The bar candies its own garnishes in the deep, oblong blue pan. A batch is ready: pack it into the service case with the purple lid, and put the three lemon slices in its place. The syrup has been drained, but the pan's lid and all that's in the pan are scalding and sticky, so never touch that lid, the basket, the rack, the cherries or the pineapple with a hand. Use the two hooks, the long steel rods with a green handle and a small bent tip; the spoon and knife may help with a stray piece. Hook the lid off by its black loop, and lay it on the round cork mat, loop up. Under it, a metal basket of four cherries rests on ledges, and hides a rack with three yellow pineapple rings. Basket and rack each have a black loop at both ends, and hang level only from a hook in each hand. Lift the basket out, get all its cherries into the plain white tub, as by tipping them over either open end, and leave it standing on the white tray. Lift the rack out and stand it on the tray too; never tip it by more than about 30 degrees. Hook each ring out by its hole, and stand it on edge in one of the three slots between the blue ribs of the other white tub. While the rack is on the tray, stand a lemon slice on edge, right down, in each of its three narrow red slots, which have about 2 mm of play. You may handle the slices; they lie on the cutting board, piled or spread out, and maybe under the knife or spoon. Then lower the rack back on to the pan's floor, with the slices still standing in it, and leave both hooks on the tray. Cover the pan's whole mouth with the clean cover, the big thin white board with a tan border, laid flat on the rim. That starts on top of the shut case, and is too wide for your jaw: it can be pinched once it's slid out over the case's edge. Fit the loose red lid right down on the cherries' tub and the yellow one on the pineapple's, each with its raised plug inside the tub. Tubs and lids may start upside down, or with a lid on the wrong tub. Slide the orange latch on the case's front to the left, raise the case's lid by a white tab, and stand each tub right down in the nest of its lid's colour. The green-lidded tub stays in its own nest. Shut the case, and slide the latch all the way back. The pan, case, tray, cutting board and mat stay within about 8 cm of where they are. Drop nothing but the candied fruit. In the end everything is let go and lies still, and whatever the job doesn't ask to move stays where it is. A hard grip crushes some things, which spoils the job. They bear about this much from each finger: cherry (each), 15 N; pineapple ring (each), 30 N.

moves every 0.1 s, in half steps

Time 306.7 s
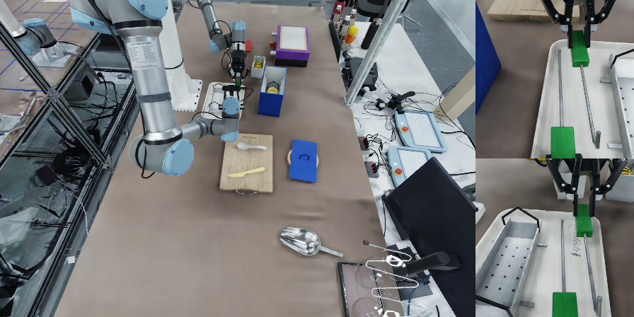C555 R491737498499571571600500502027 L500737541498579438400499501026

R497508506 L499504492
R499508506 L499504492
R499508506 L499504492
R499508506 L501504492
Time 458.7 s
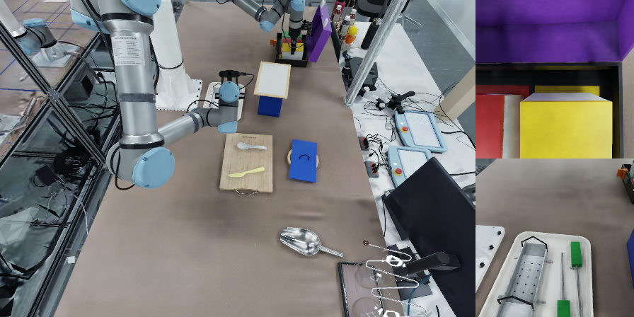C555 R489707484498571571600500502045 L589732622510599513490513401071

L489510491
L487506490
L489508495492502501490
L492508499486502502490
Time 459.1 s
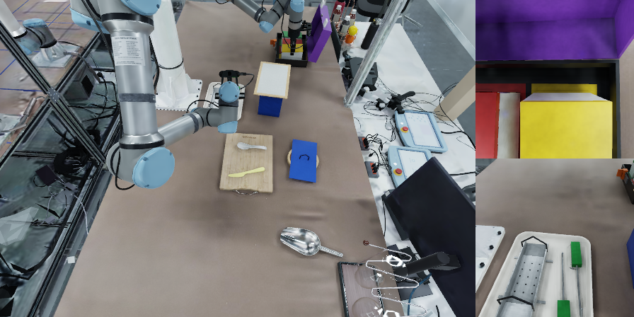C555 R489707484498571571600500502045 L588733621510599512490513401071

L494508501486502502490
L497508504482502502490
L497508506480502503490
L497508506480502503490
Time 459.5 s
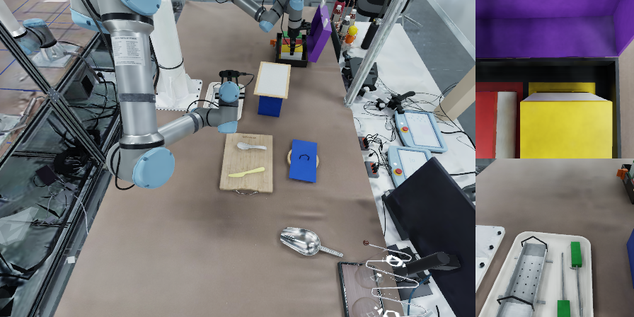C555 R489707484498571571600500502045 L588733621509599505489506401071

L499508504486502502490
L498510502490502503490
L498510502494502503490
L500510500
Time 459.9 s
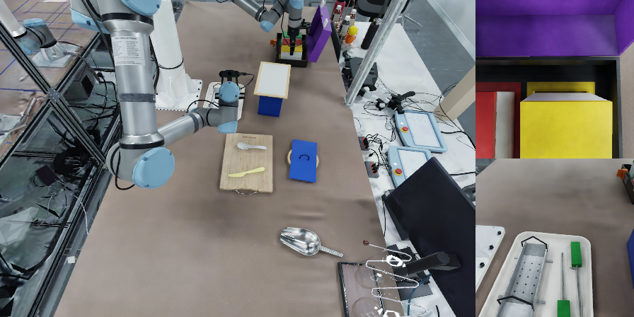C555 R489707484498571571600500502045 L588734622508600500489501401071

L500508500
L500508500500500502490
L500508500
L500508500501500504490
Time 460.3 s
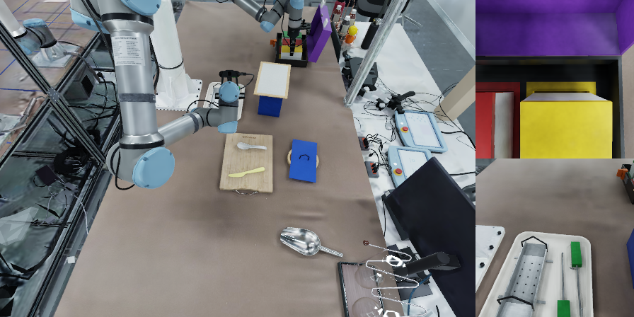C555 R489707484498571571600500502045 L588735622507600500489500401071

L500508500
L500508500
L500506500501500504490
L502506500501500506490
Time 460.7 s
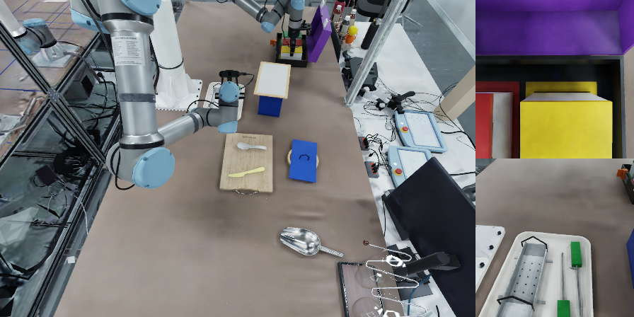C555 R489707484498571571600500502045 L588736622506600500489500401071

L502506500501500508490
L502508500501502510490
L502506500501502508490
L502504500
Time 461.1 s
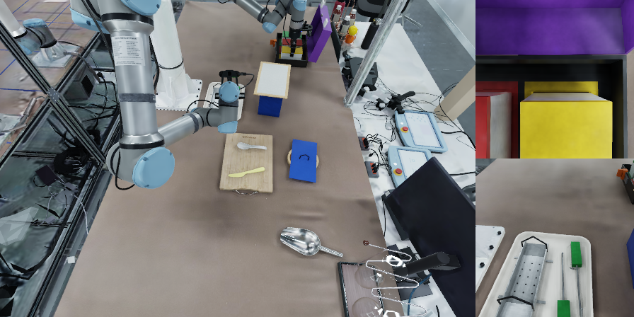C555 R489707484498571571600500502045 L589737622502600500489501401071

hold
hold
hold
hold
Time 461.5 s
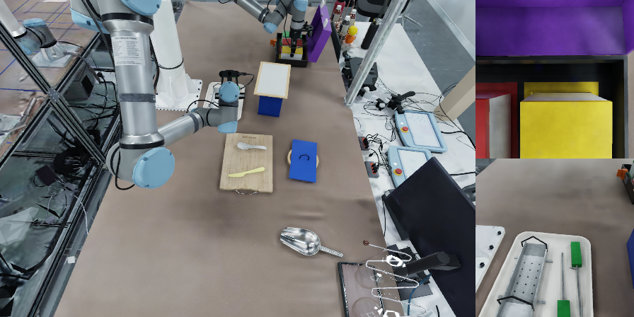C555 R489707484498571571600500502045 L589737622501600500488501401071

hold
hold
L498500500500500500514
L498500500500500500509
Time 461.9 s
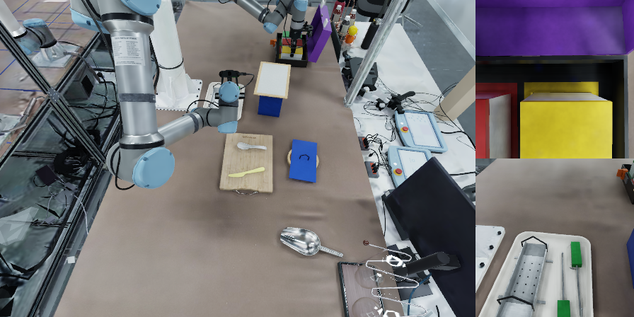C555 R489707484498571571600500502045 L589737622501600500488501401071

L498500500500500500509
L498500500500500500509
L498500500500500500508
hold
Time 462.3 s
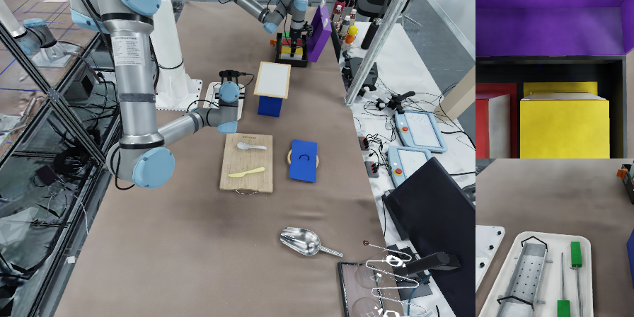C555 R489707484498571571600500502045 L589737622501600500488500401080

hold
hold
hold
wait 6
L500462500
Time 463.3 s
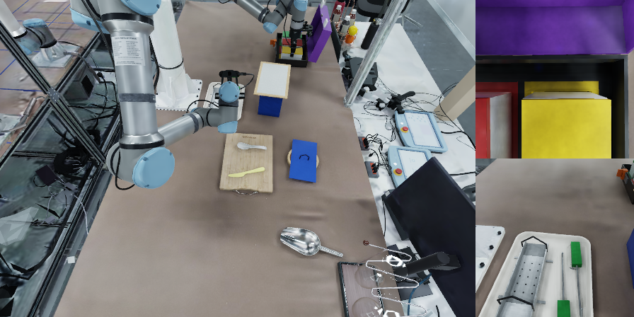C555 R489707484498571571600500502045 L589737622501600500488501401080

L500422500
L504388501
L509368509
L521366522500500498500
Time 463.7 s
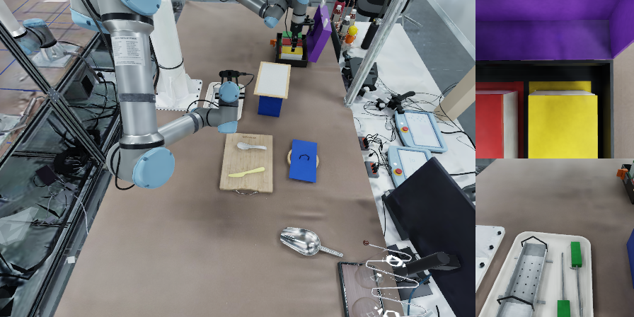C555 R489707484498571571600500502045 L589726622501600501488501401080

L531372534
L526404533
L521436526
L512462515
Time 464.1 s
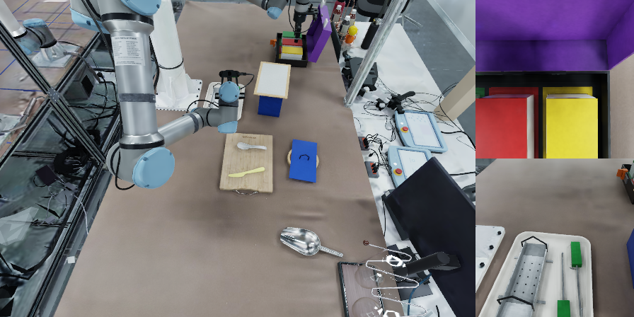C555 R489707484498571571600500502045 L592714625501600501488501401080

L507480507
L504488503
L504492501
L504494501
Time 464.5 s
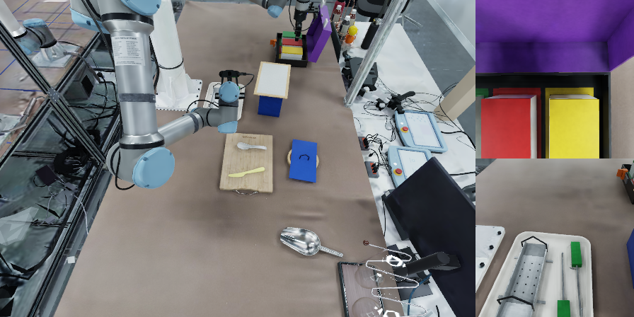C555 R489707484498571571600500502045 L592713626501600501488501401080

L504494501
L502494500
L502494500
L502496500
L502496500
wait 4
L531476522499500496500
L601422580499500490500
L684346662498500482500
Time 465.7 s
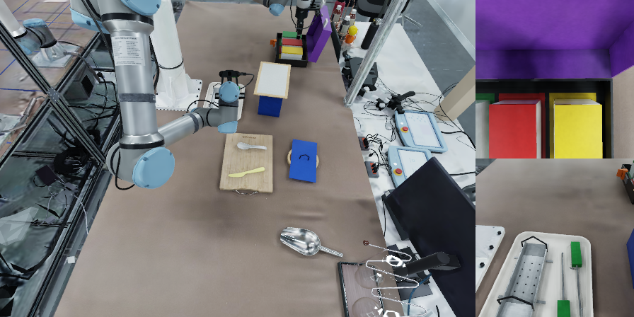C555 R489707484498571571600500502045 L597709629503600500488501401080

L669358654498500484500
L631386625498500488500
L648344667498500484500
L609378629498500488500
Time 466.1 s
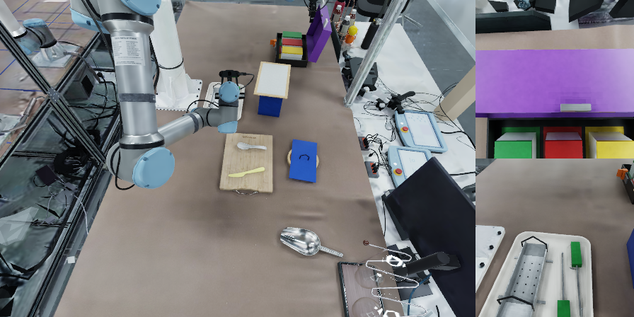C555 R489707484498571571600500502045 L616692647510600499488501401080

L631332675498500484500
L598368637498500488500
L587374630499500490500
L558412591499500492500
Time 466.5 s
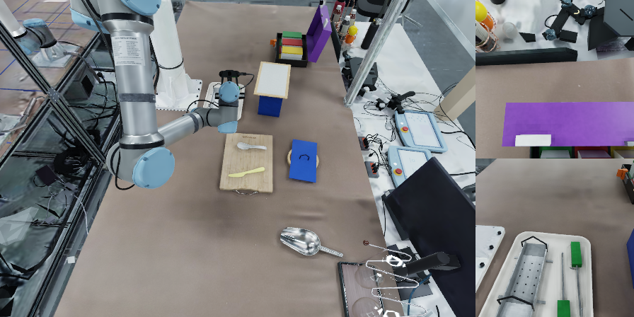C555 R489707484498571571600500502045 L629675665515599499488500401080

L536444558
L518470534
L508486517
L503494508
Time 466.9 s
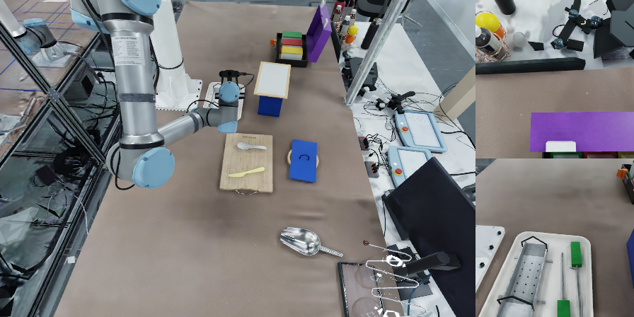C555 R489707484498571571600500502045 L633670670517599498488500401080

L502498504
hold
hold
hold
L502508502500500502474
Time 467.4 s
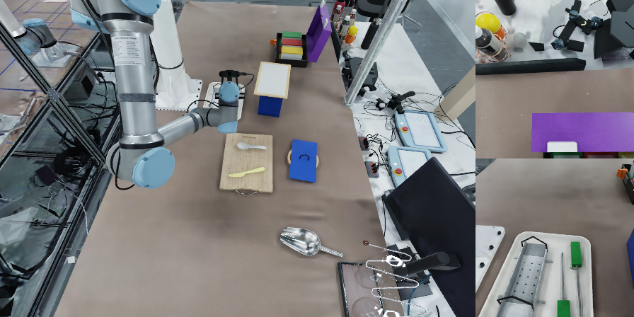C555 R489707484498571571600500502045 L633669671517599498488500401080

L502514500500500502474
L504520499500500502474
L504522498
L503524496500500500486
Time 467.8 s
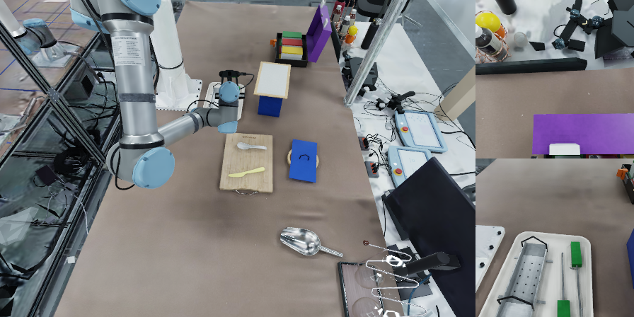C555 R489707484498571571600500502045 L633670671517599498488500401054

L501524496
L501522496
L501520496
L500520498
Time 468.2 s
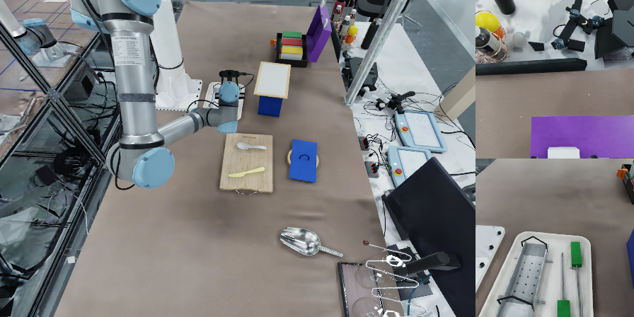C555 R489707484498571571600500502045 L634673671517599498488500401054

L500520498
L500518498
L500518498
L500516498
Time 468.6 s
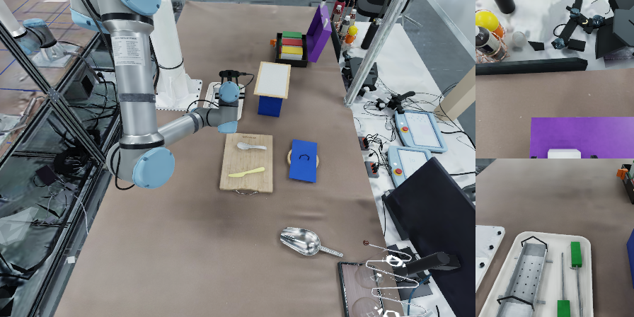C555 R489707484498571571600500502045 L634674671517599498488500401054

L500514498
L499514496
L499514496
L499514496
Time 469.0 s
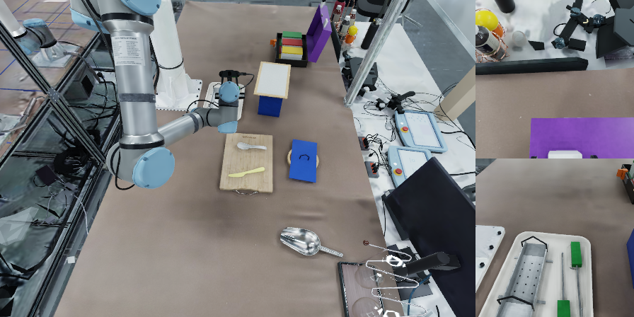C555 R489707484498571571600500502045 L634675671517599498488500401054

L499512496
L499512496
L499512496
L499512496
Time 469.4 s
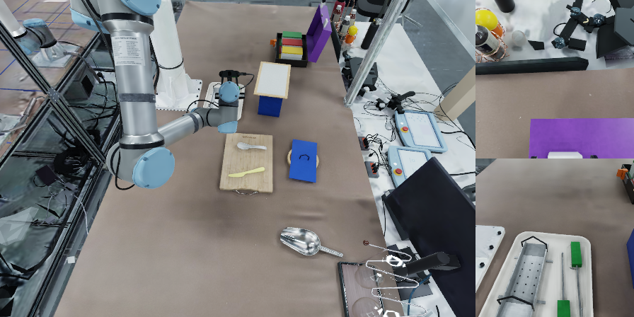C555 R489707484498571571600500502045 L634676671517599498488500401054

L501514496
L499512496
L499510496
L499508496
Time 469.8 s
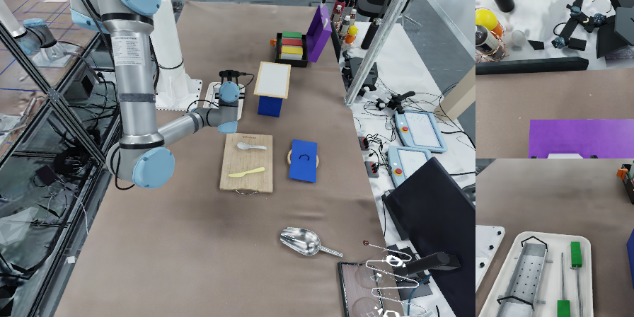C555 R489707484498571571600500502045 L635677671517599498488500401054

L499506496
L499506496
L498504496
L498504496
L498504496
L498504498
L498504498
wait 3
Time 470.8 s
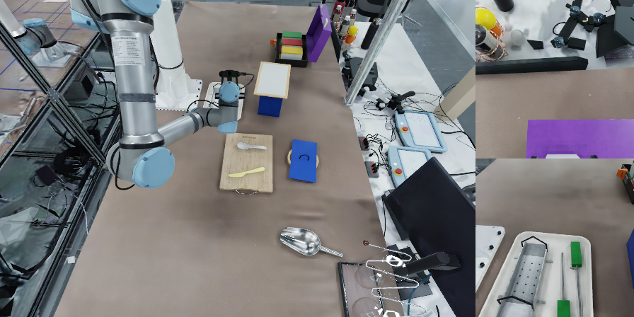C555 R489707484498571571600500502045 L634678670517599498488500401054

L500500500500500500460
L500500502500500500460
L500500502500500500460
hold
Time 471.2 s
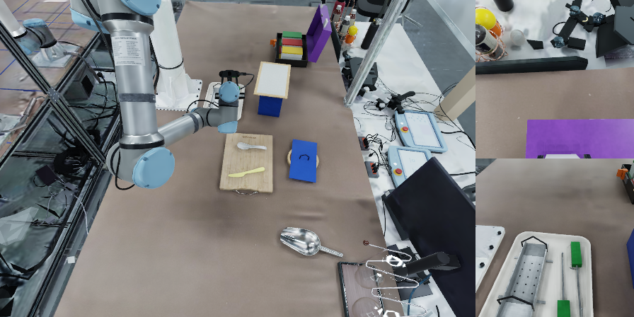C555 R489707484498571571600500502045 L634678670517599499488501401039

L500500502500500500460
L500500500498500502465
L500500500498500502465
L500500500498500502465
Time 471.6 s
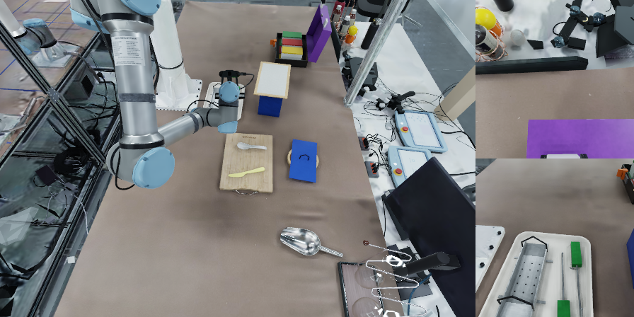C555 R489707484498571571600500502045 L634678670517599498488500401035

hold
hold
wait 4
L488498502499500494490
L476494503498500488490
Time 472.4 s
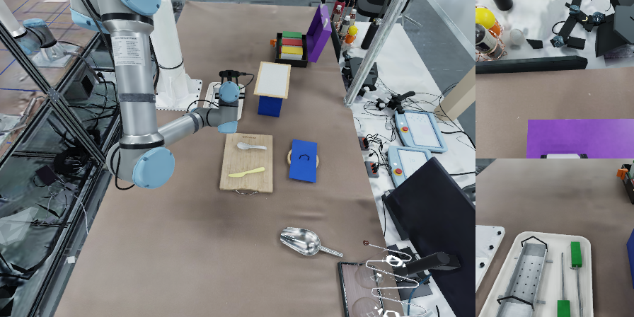C555 R489707484498571571600500502045 L634678670517599498488500401035

L466492504498500484490
L460490505497500480490
L458492505497500480490
L456492506497500478490
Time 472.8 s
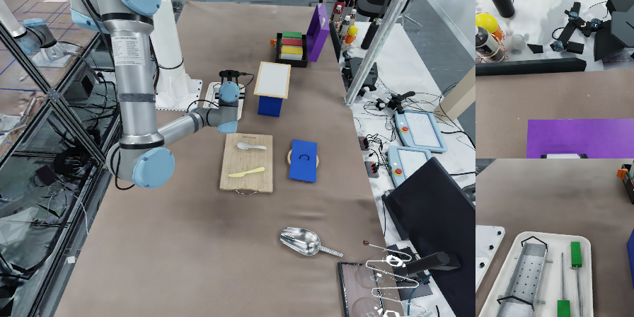C555 R489707484498571571600500502045 L630677671524597497488500401035

L454492506497500478490
L454492506497500478490
L454492506497498478490
L454494506497498478490
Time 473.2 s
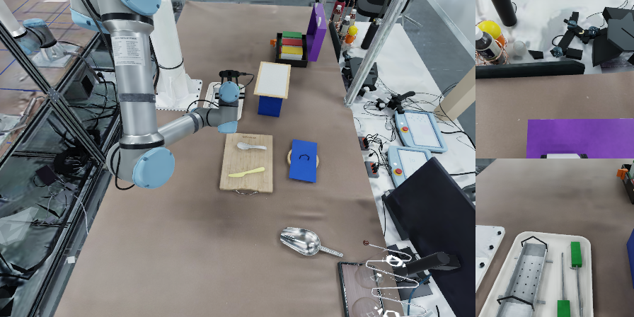C555 R489707484498571571600500502045 L624676672532595496488500401035

L454494506497498478490
L454494506497500478490
L454496504497500478490
L456496504499500478490
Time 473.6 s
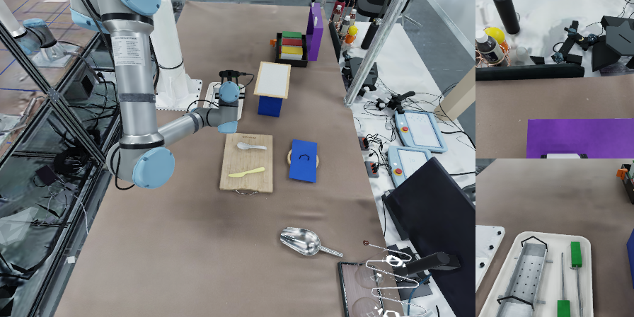C555 R489707484498571571600500502045 L618677672540591495488500401035

L456498504499500476490
L456498504499500476490
L456500504497500476490
L456502504497500476490
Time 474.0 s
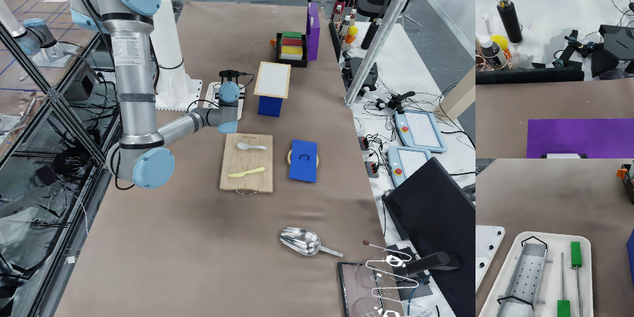C555 R489707484498571571600500502045 L613677673549587495488500401035

L456502504497500476490
L456502504497500478490
L456504504497500478490
L458506503497500478490
